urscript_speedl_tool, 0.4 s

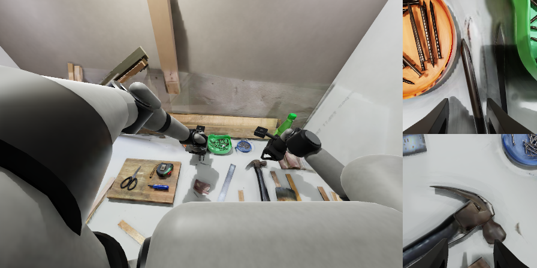R 284 504 356, -25 95 20, 62 -1 79, 34. L -17 591 449, 9 90 42, 97 0 -23, 29. Base. Camera 612, 0 72 70, 100 0 0

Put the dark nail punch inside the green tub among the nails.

speedl(in_tool([0.000, 0.000, 0.000, 0.00, 0.00, 0.00]), a=5) # right
rq_move(155) # right
speedl(in_tool([-0.011, 0.001, 0.016, 0.00, -0.01, 0.00]), a=5) # left
rq_move(169) # left
set_base([0.000, 0.000, 0.000])
